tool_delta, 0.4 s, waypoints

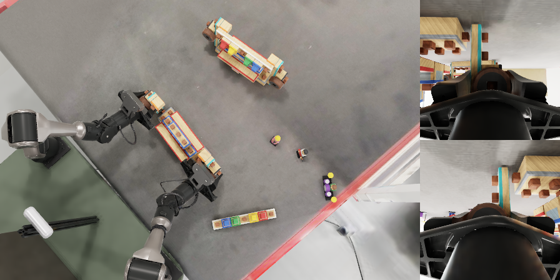R 10 1410 99, 59 62 52, -66 1 75, 58. L -202 1409 338, 65 49 58, -67 -1 75, 59. Camera 1498, 0 99 14, 100 0 0

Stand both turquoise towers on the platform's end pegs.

R503509500499501499486 L503492500501500500487
